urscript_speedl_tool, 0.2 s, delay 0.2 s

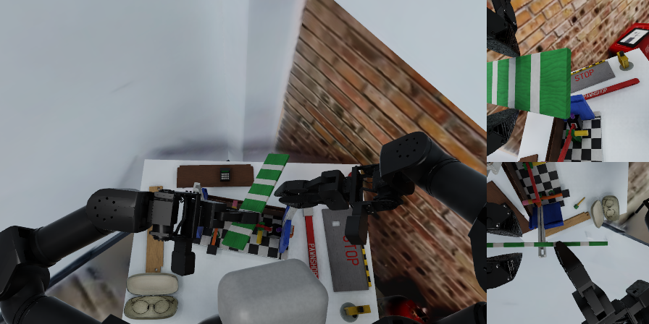R 108 839 286, -81 58 9, -53 -79 31, 22. L 30 880 252, 69 70 18, -72 62 33, 69. Camera 1248, 2 91 41, 100 -2 0

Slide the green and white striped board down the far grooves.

speedl(in_tool([0.008, 0.001, 0.050, 0.00, 0.01, 0.00]), a=5) # right
rq_move(194) # right
speedl(in_tool([0.000, 0.000, 0.000, 0.00, 0.00, 0.00]), a=5) # left
rq_move(175) # left
